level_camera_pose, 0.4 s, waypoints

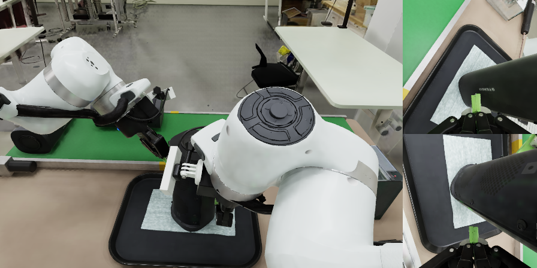R 45 451 350, -8 91 41, 13 -40 91, 0. L -68 457 468, 63 74 -25, 41 -59 -70, 0. Camera 576, 1 62 79, 100 -1 0
R511613338492591541513460591000 L483614367563574475541441430000

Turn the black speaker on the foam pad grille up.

R511612337510579561503439579000 L483614366576564489532449421000
